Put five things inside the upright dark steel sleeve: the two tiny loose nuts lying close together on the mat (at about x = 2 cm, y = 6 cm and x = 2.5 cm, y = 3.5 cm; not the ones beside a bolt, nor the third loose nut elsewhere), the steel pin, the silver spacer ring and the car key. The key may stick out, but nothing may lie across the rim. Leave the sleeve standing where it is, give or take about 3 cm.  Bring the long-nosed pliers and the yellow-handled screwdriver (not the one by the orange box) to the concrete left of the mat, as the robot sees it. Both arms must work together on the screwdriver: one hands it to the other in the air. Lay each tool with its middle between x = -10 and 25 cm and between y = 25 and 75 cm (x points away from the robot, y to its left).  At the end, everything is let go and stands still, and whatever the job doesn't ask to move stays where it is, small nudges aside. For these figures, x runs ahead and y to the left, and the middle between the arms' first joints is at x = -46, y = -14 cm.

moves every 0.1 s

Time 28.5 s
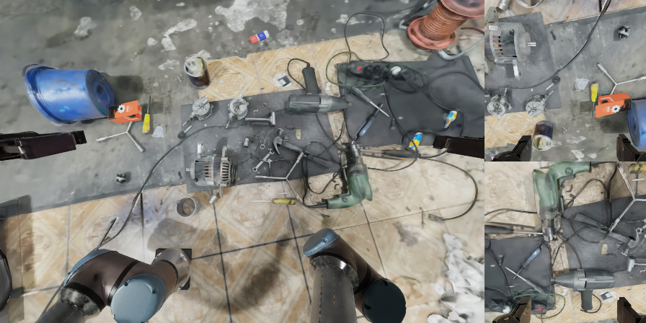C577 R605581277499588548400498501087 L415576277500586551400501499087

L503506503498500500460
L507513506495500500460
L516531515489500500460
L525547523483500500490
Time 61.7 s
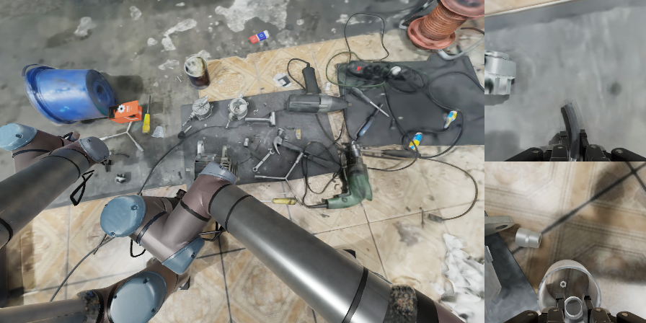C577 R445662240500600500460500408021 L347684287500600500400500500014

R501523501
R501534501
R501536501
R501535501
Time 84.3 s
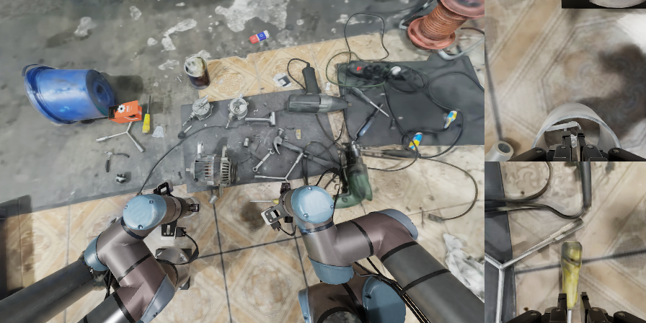C577 R538669246500600500501500400016 L445677240500600500400500500014

L500491500500500500508
L500482500
L498464507501502499500
L497448515503504498500
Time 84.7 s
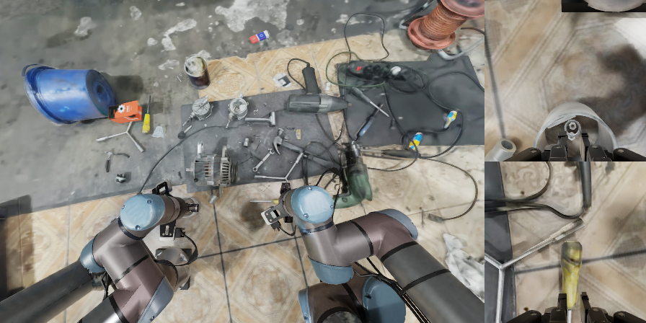C577 R538669246500600500501500400016 L445673240500600500400500500016

L492446534506509497500
L487449552510514496500
L481460572514519495500
L476471588516524494500
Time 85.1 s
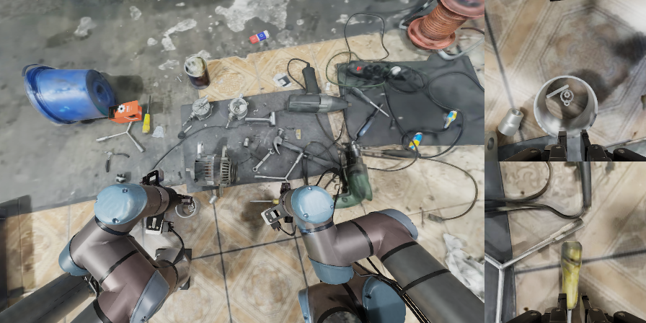C577 R538669246500600500501500400016 L443662249503600505400503508017

L474482599518527493500
L471489605520528493500
L470497607520529493500
L469503608521529493500
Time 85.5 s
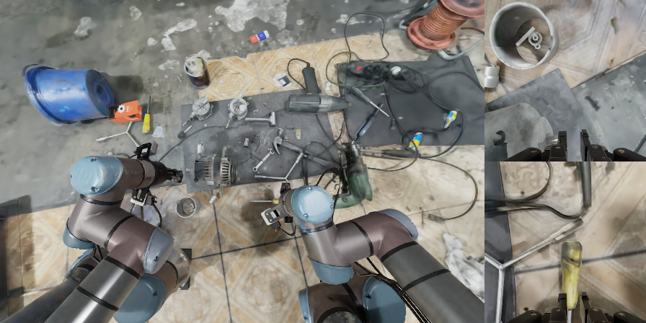C577 R538669246500600500501500400016 L437658276513597520406506534017

L469509608521529493500
L469514608521529493500
L471518602520527493500
L473521595518526494500
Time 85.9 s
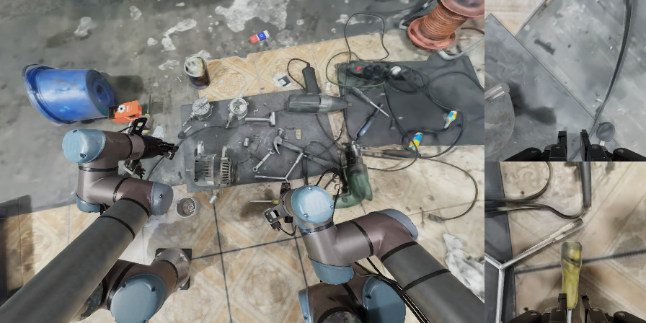C577 R538669246500600500501500400016 L431661301526592531417504556017

L480527576514520495500
L486532560511515497500
L492531540507510498500
L496529526505506499500
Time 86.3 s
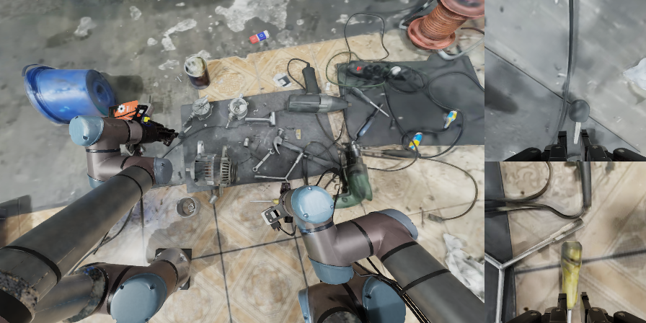C577 R538669246500600500501500400016 L428667316533588535426501567017

L498520515503503499500
L499513508
L499506504
L499503502
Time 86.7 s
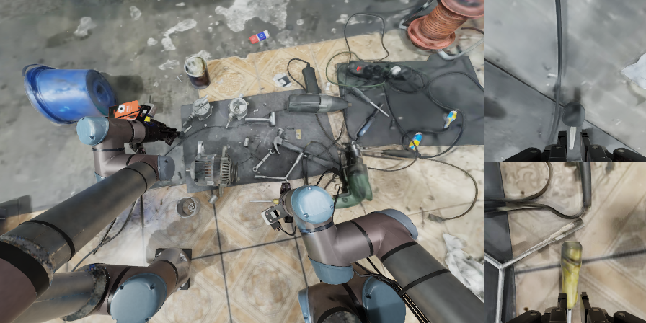C577 R538669246500600500501500400016 L427672319535587536428500569017

L499501502
hold
hold
hold
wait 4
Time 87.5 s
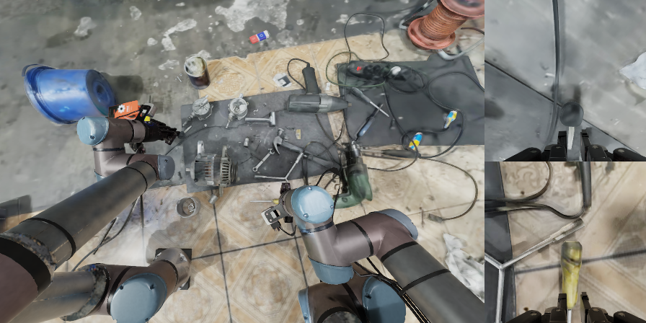C577 R538669246500600500501500400016 L427672320535586536428500569017

L501507500496501501527
L502514502492502501527
L504524503486503501527
L505531505482504501527
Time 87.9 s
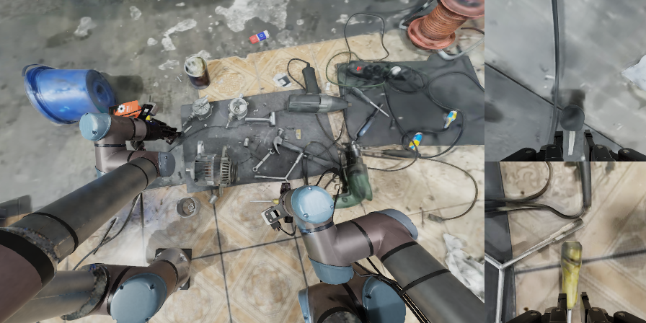C577 R538669246500600500501500400016 L427674320535588533428502570024

L504529504484504501520
L504525503487503501506
L503520502492502500500
L503516502495501500500
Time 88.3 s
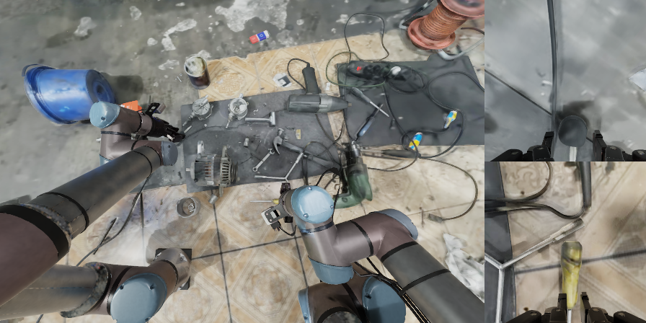C577 R538669246500600500501500400016 L428681321535592520430511571044

L502511501
L502507500
L501504500
L501503500
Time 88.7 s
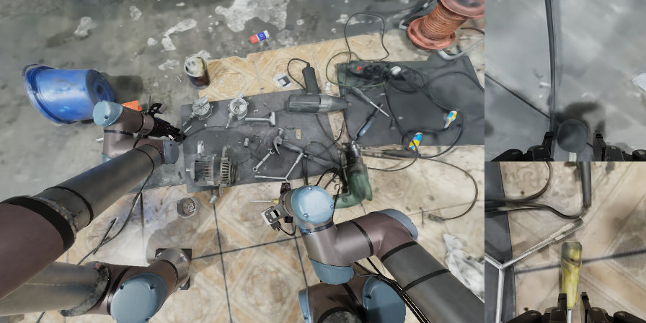C577 R538669246500600500501500400016 L428683321535592518431512571044

hold
hold
hold
hold
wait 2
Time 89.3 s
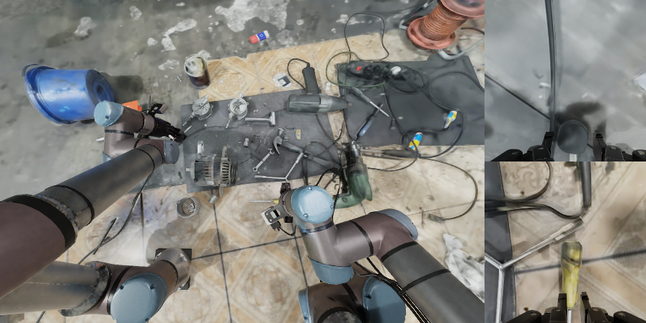C577 R538669246500600500501500400016 L429683321535592518431512571044

R500508500500501500528 L500499500500500500460
R500517500500502500528 L500499500500500500460
R500530500500502500528 L500499499500500500460
R500540501500502500528 L499500499
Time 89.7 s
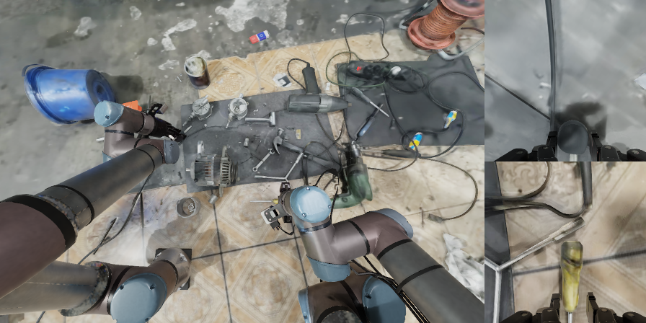C577 R538673246500600500500500400037 L429683321535592518431512571035

R500539501500502500514 L500499500500500500463
R500536501 L500499500500500500467
R501528500 L499491496500500500467
R501522500 L499483492500500500467
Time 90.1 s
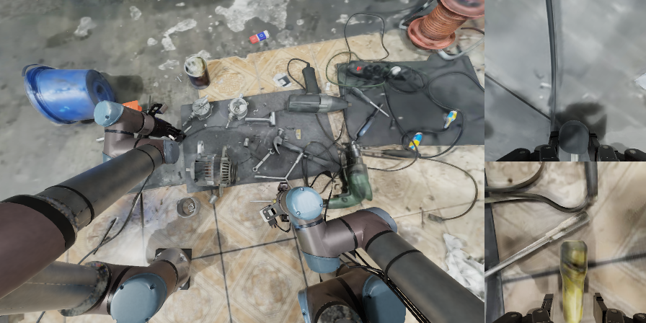C577 R538681246500600500499500400044 L429683321535592518431513571033

R501515500 L497468488
R500509500 L496455484
R500505500 L496446480498498500490
R500502500 L497441476495495501490
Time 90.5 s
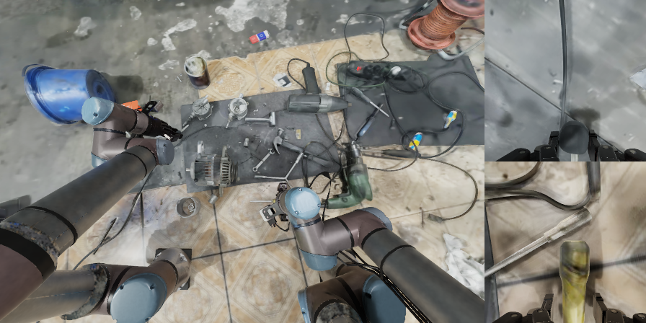C577 R538684246500600500499500400044 L428673318535592517430513571033

L503447459485485501490
L508455444476476502490
L515461427466467503490
L520465413459460504490
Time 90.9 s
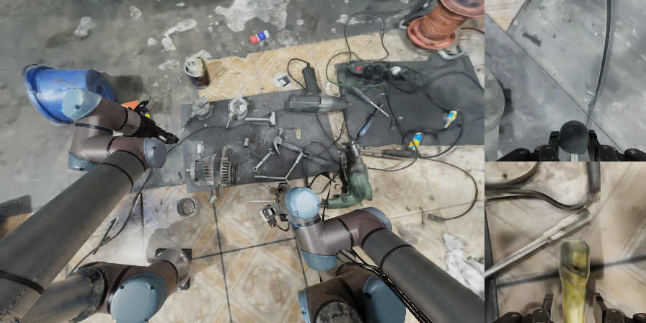C577 R538684246500600500499500400044 L429663308532594509422521558033

L523467403454455505490
L525468398451453505490
L526468396450451506490
L527467395449451505490
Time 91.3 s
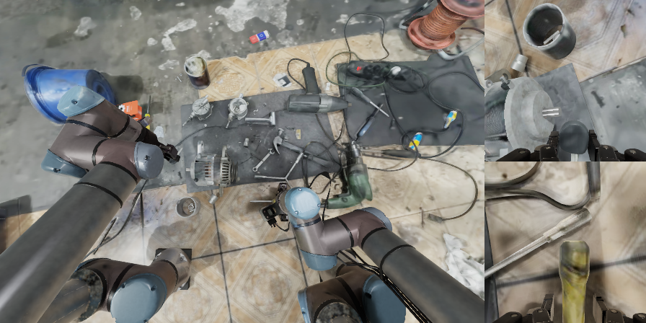C577 R538684246500600500498500400044 L436655282531593480406533508033

L527467395449451505490
L528467395449451505490
L526469401452454505490
L525471407454456505490
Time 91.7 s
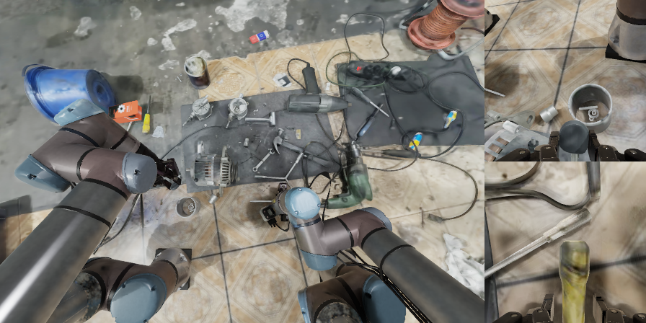C577 R538684246500600500498500400044 L441648260539583459410524463033

L521480424462464504490
L517488438469470503490
L511499458479480502490
L507507473487487501490
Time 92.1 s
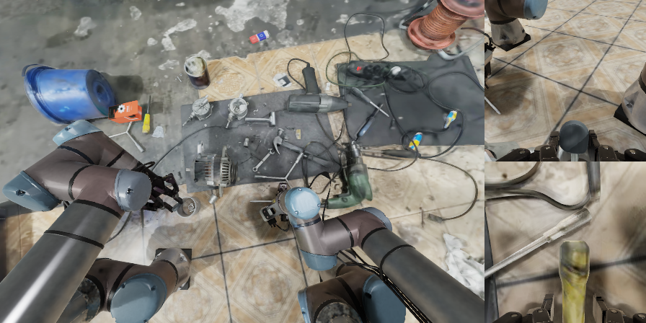C577 R538684246500600500498500400044 L446643241551569449426504433033

L504509485493493501490
L502507492496496501490
L501505496
L500503498
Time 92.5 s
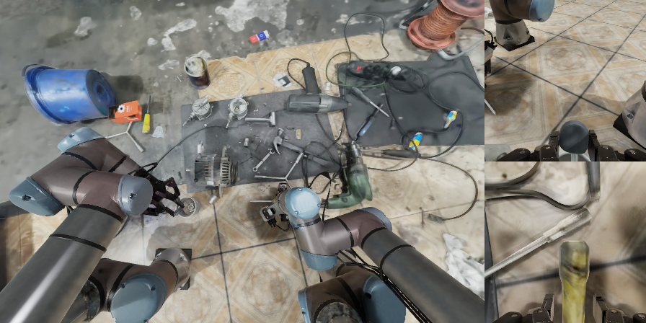C577 R538684246500600500498500400044 L447645238553567448429500429033

hold
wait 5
L500509500
L500517501
L500531500
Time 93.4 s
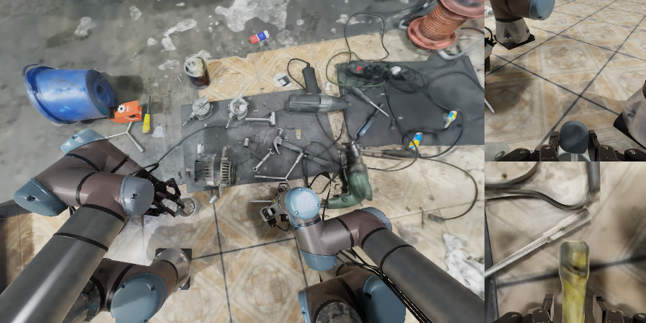C577 R538684246500600500498500400044 L447647238553567448430500429033

L500542500
L500546500
L500547500
L500539500
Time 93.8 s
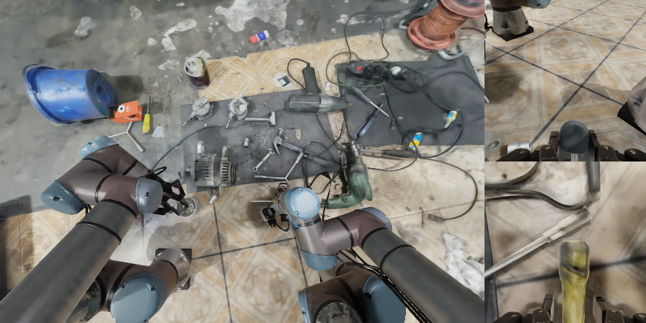C577 R538684246500600500498500400044 L447656238553567448430500429033

L500531500
L500520500
L500512500
L500506500
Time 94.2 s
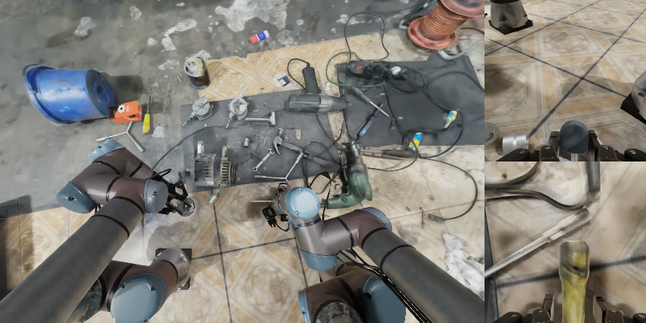C577 R538684246500600500498500400044 L447663238553567448430500429033

L500503500
hold
hold
hold
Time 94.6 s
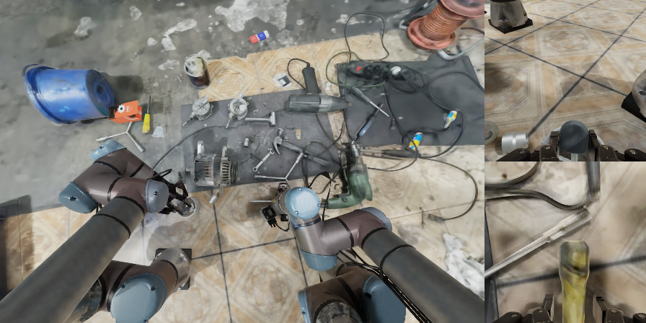C577 R538684246500600500498500400044 L447664238553567448430500429033

hold
hold
R500500500500500500460 L500499500500500500514
R500500500500500500460 L500499500500500500511
R500500500500500500460 L500499500500500500511
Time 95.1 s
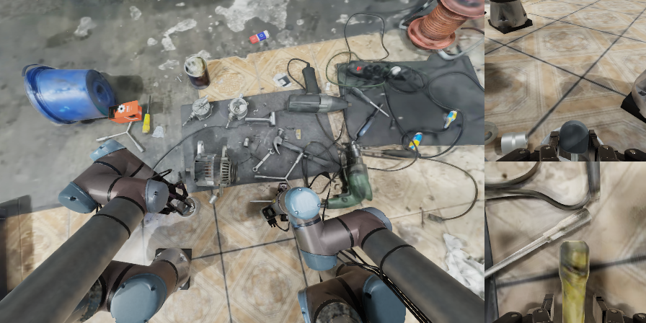C577 R538684246500600500498500400037 L447664238553567448430500429033

R501500500 L500499500500500500511
R500500500500500500470 L496493506501501499511
R500500500500500500475 L491487510
R500491499500500500475 L485470525509504497500
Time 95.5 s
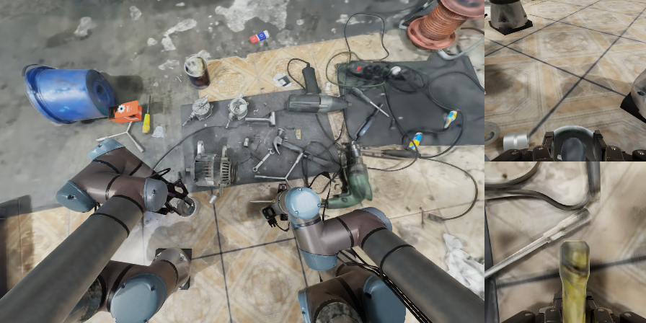C577 R538684246500600500498500400025 L446663239553567448429500429044

R500482499500500500475 L481455539517507495500
R498458500499501501490 L481439552528512492500
R497437502 L482428562536515490500
R488422507498506503490 L483421567542518488500
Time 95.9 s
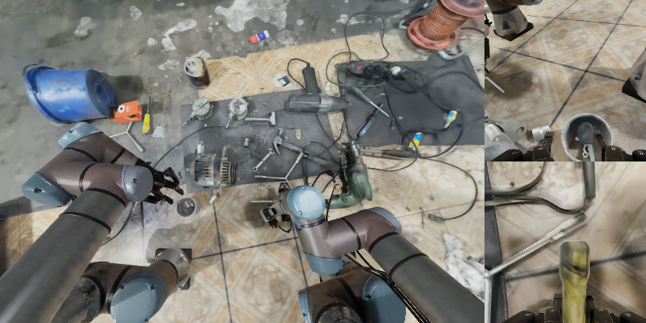C577 R537676247500600500498500400025 L442650251553573457424519437044

R480412511497509504490 L484418570546519487500
R466412518495516506490 L485416572548520487500
R453415523493522508490 L485415573549520487500
R441420530491527511490 L487419569546519488500
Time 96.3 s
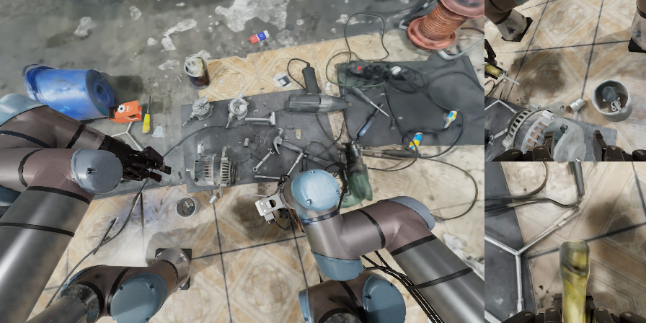C577 R532658250496600497489497401025 L439632266556579476420545459044

R432424535489531513490 L488424565543518488500
R426428538488534514490 L490439553536515490500
R422430540488536514490 L493452543529512492500
R419436542487537514490 L497473530520508495500
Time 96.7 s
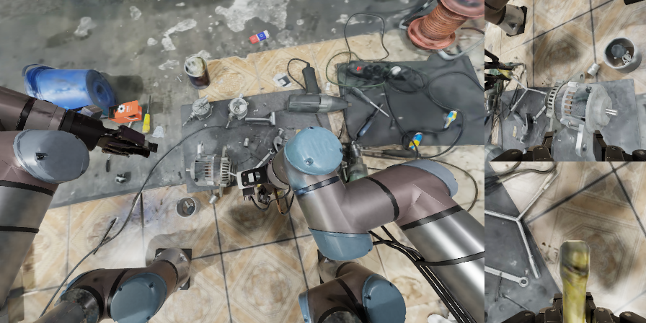C577 R513637260482598491461485409025 L436614281563578496422562491044

R417441544487538515490 L500489520513505497500
R415450546486539515490 L501498512507503498500
R413458547486540516490 L501502507504502499500
R410469549486541517490 L501503504
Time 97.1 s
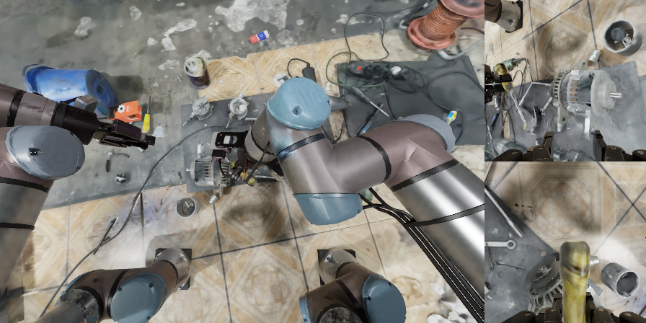C577 R493625271466593489437469429025 L436611285564577500423564500044

R407477550486542517490 L501503502
R404488552485543518490 L501503501
R402495553485544518490 L500503500
R404501552485543518490 L500502500
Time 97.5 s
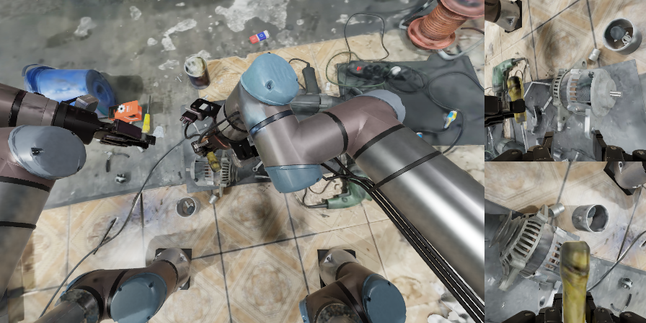C577 R471621284450586495422452459025 L437612286564577500423564500044

R407505550485542517490
R420507543487536515490
R432509536489530513490
R452512525492521509490
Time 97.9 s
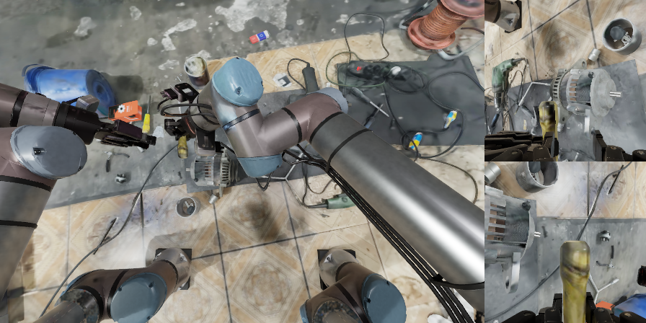C577 R451622296439579504421439490025 L437612286564577500423564500044

R468515516495514506490
R481513509497508504490
R490509505498504502490
R494506502
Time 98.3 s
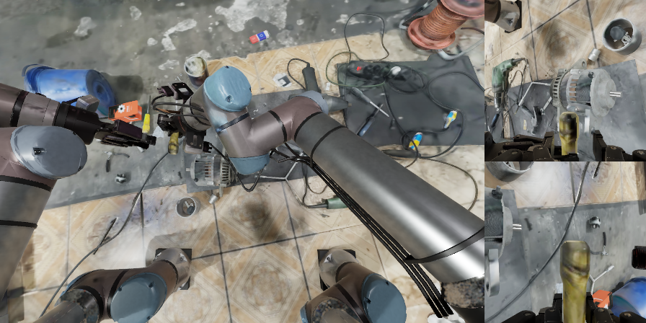C577 R445624299436577507423436499025 L437612286564577500423564500044

R497504500
R498503500
R498502500
R499501500
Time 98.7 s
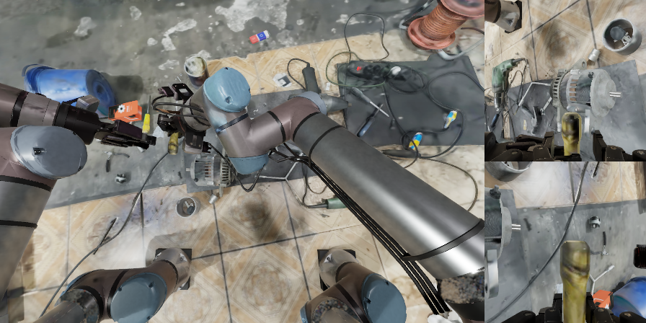C577 R445625299436576507423436500025 L437612285564577500423564500044

hold
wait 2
L505506500500500500508
L510512500500500500508
L519524501500500500508
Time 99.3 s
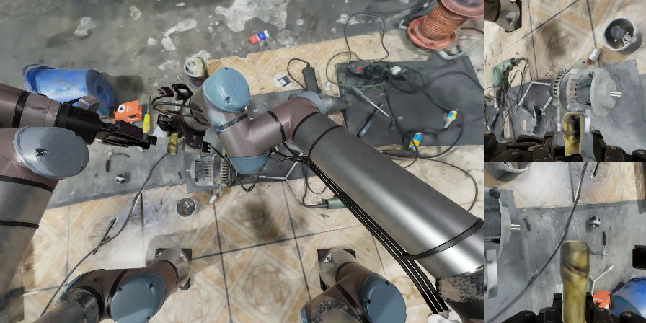C577 R445625299436576507423436500025 L437613286564577500423564500046

L526534500500500500508
L528536500
L528536500
L523530500
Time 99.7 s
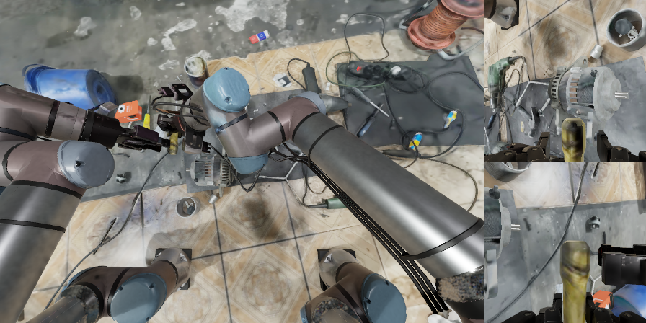C577 R445625299436576506423436500025 L444621286564577501423564500052

L519525499
L513517499
L508511499
L505507499
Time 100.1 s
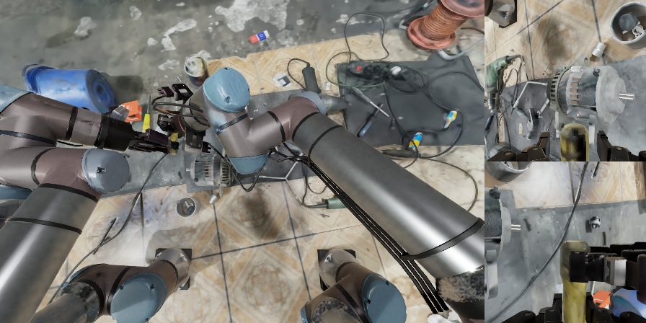C577 R445625299436576506423436500025 L447625286564577501423564500052

L502504500
L501503500
L501503500
L501502500
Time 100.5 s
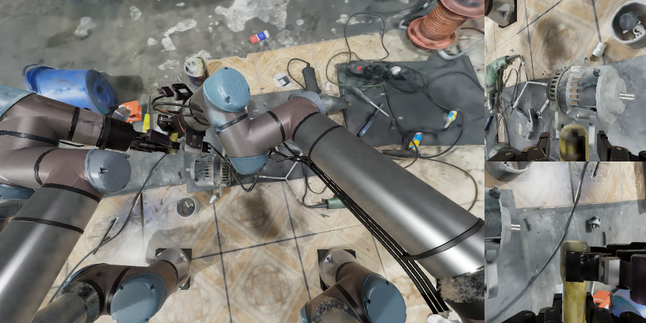C577 R445625299436576506423436500025 L447626286564577500423564500052

hold
hold
hold
L500500499500500500460
